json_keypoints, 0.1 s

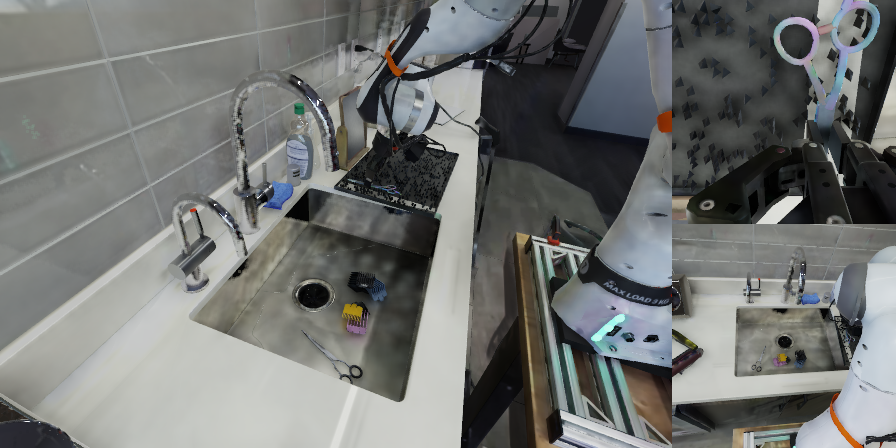R 539 -283 200, 25 -1 -97, 7 100 1, 13. Camera 337 568 688, 26 -75 -60, -93 -37 5
{"arm": {"points": [508.9, -282.0, 316.4, 538.3, -299.2, 200.1, 540.5, -266.6, 200.5]}}

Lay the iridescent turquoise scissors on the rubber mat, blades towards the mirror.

{"arm": {"points": [511.3, -286.5, 310.1, 543.3, -311.1, 194.8, 545.9, -265.4, 194.9]}}
